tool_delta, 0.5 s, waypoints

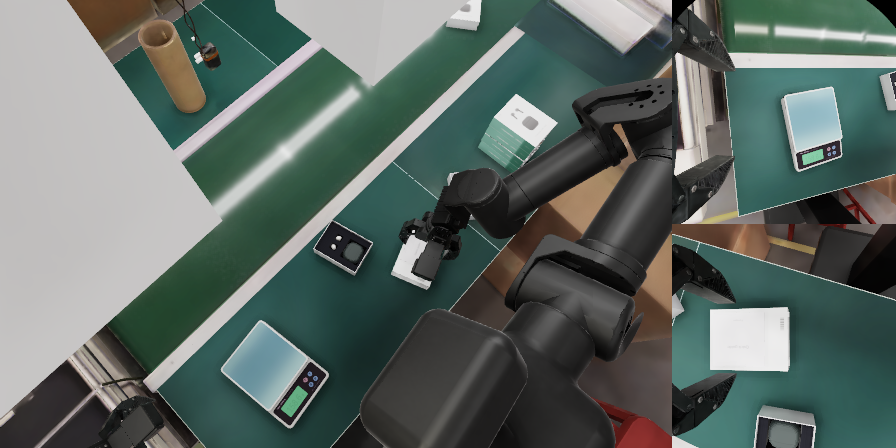R 212 1009 309, 0 100 0, -91 0 41, 93. L -317 915 -78, 28 93 25, 65 0 -76, 108. Camera 1075, 0 94 34, 100 0 0

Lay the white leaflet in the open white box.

R498496537500500500499 L500500500500500500501
